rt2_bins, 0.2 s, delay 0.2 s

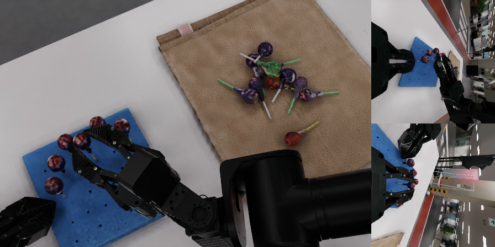R 545 55 79, 86 41 -30, 46 -88 13, 25. L 491 147 27, 28 -73 -62, -94 -34 -3, 0. Camera 236 38 745, 36 -19 -91, -46 -89 0

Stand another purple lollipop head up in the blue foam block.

0 124 126 127 128 128 128 255 128 128 128 128 128 128 255
